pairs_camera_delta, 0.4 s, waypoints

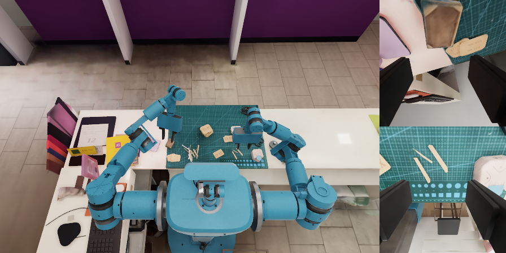R 302 114 1280, 2 59 80, 100 -1 -3, 53. L -129 72 1338, -13 89 43, 92 27 -28, 52. Camera 1284, -3 -49 -87

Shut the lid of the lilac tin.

R: position x=+0 y=+0 z=+0 grip=+1 | L: position x=-37 y=-25 z=-35 rotation rx=-1.8 ry=+2.3 rz=-8.9 grip=-13
